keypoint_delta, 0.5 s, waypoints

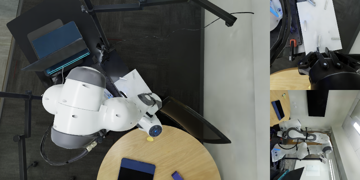R 53 1011 -9, -13 94 32, 92 -1 40, 33. Camera 1067, -1 99 12, 100 1 0

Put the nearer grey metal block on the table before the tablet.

R476498527508501502503501491
